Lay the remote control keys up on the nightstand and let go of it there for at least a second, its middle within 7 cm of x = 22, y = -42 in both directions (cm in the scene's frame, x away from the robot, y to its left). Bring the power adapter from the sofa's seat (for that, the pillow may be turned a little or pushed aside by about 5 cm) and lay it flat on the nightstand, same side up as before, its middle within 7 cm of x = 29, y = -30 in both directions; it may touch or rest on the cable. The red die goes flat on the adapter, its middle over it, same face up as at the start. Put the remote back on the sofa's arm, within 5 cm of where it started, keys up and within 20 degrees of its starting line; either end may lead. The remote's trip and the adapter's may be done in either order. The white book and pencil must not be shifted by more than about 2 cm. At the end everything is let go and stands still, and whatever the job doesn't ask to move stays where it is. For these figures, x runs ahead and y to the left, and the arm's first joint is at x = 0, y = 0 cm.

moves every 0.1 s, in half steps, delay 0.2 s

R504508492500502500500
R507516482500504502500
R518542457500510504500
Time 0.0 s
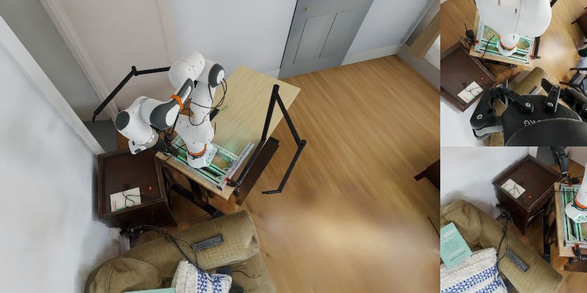C556 R441739398530593519590479461087e480684485

R530562434500518508500
R545590406499524510500
R554608391499528512500
R559620383501532514500
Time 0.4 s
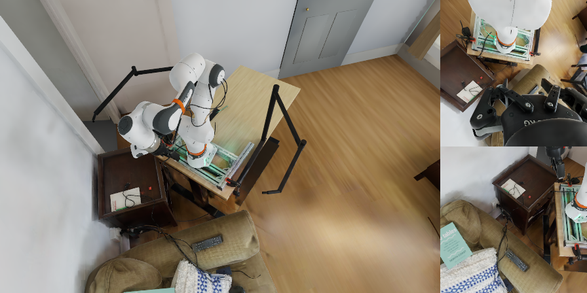C556 R444746390529594516588481456087e481683483

R559626379501534514500
R559626379501536514500
R559626377499536512500
R559624377499534512495
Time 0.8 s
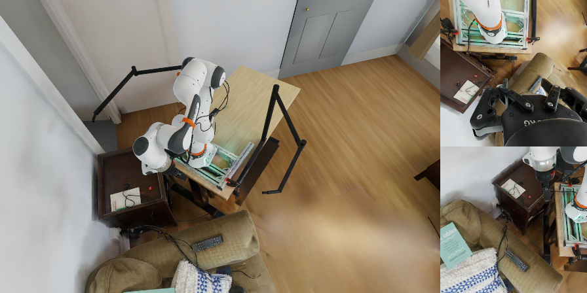C556 R453764373524597511581487443087e480680475

R559624375499534512495
R561624373501534510500
R565626372501534510500
R566626368502534508500
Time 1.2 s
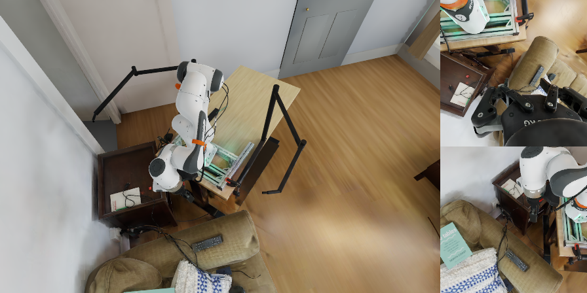C556 R460783355517598506571492430082e476677460

R566624364502534508500
R560630363501534510500
R558636365501536510500
R553646373502536508500
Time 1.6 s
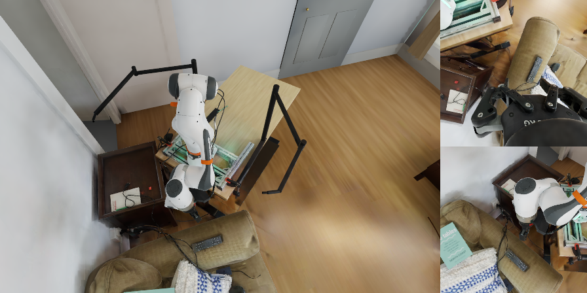C556 R469801338510599503559496419082e468676439

R553656381500536506500
R550656397500534506495
R543654412500532506495
R532634432500528506500
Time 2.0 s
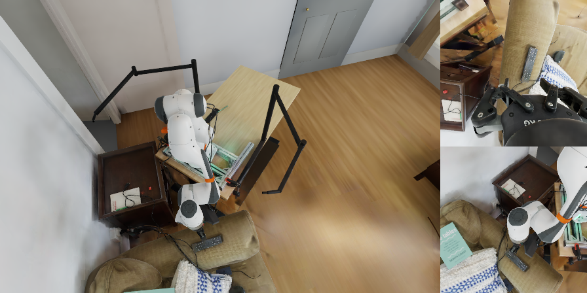C556 R476822323504600500544499410081e458683415

R521614443500522506500
R512580457500516506500
R506552464500512506500
R502526472498508506500
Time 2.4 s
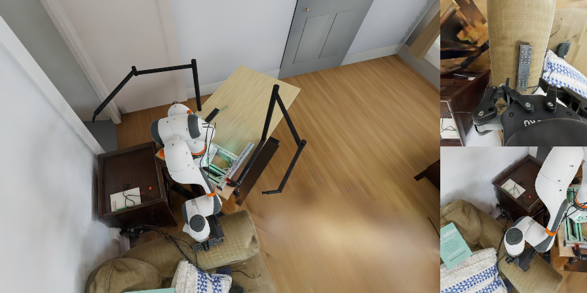C556 R480840317502600501533500406077e455693398

R499510478498504504500
R499504482
R499502486
R499502488
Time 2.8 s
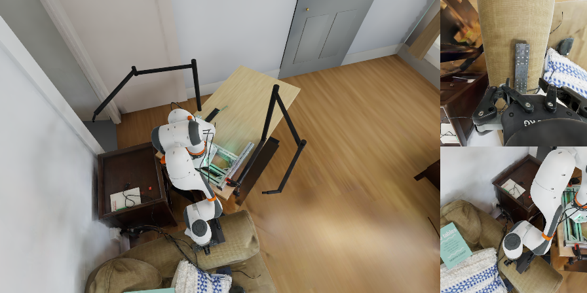C556 R480844314502600501531501405077e455697394

R499502490
R498502492
R500502494
hold
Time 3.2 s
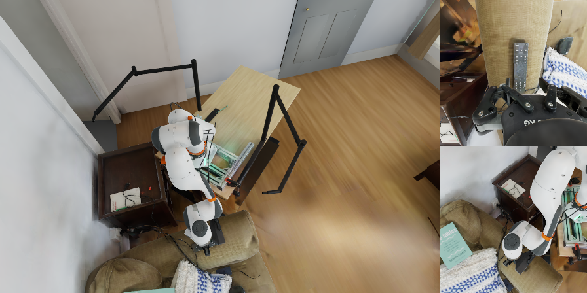C556 R480844313501600501531500405077e456697394

hold
hold
hold
hold
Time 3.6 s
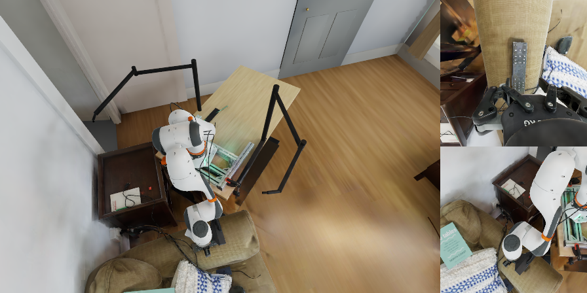C556 R480844313500600500530500405077e456697393

R505502512
R511506521
R512520527
R514532529
R509542523
R505548516
R501544510
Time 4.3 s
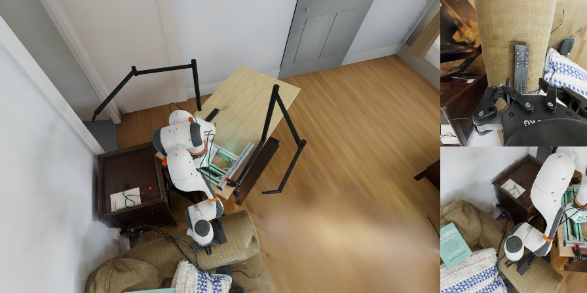C556 R482847315500600501531501405077e457699392

R500538506
R502524502
R502510498
R502502496498500500486
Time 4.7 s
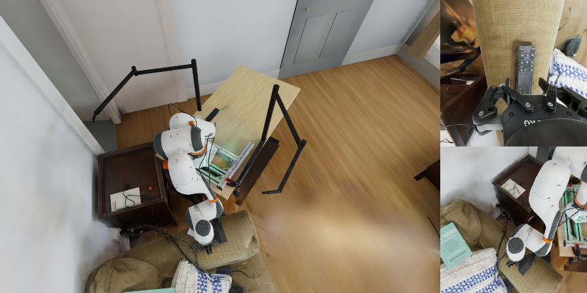C556 R482854317500600501531501405077e458701389

R502498496498500500486
R502498498498500500489
hold
hold
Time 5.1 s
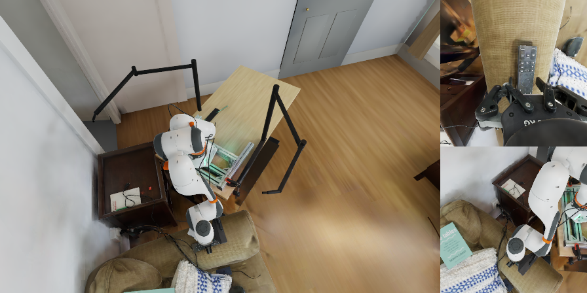C556 R482854317500600501531501405063e458702389

hold
hold
hold
hold
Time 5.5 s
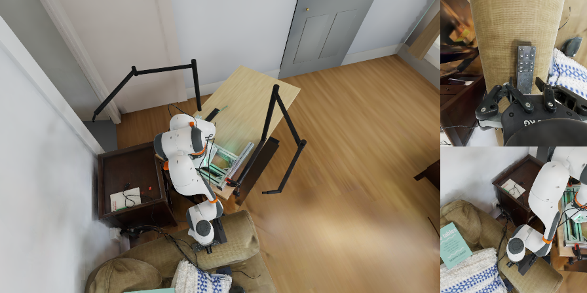C556 R483854316500600500531500405063e458702389

hold
hold
R500500504500500500491
R500500504500500500491
R500500502500500500493
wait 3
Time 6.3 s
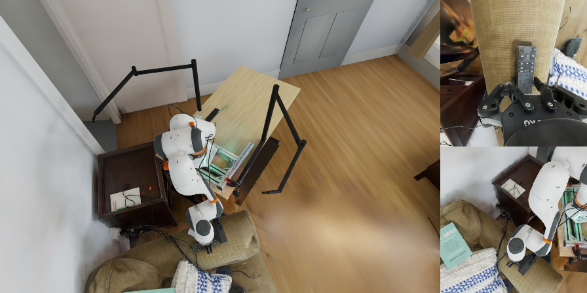C556 R483854317500600500531500405054e458702389

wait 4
R500498500500500500492
R500498500500500500492
R500498500500500500494
hold
hold
hold
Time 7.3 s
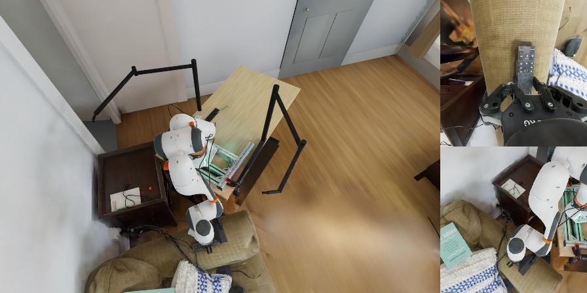C556 R483854317500600500531500405045e458702389

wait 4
R500498502500500500460
R500500502500500500460
R500500502500500500460
R500500502500500500460
R500500502500500500460
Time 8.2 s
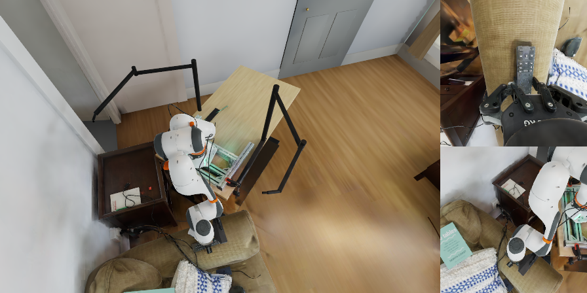C556 R483854317500600500531500405044e458702389

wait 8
R500488500
R500476500
R494440502
R488406505
R463388524502498500490
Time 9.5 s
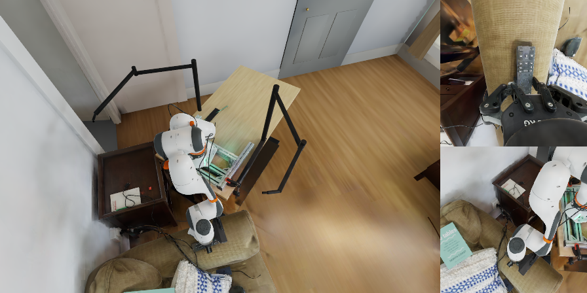C556 R482852316500600499531499405044e458699391

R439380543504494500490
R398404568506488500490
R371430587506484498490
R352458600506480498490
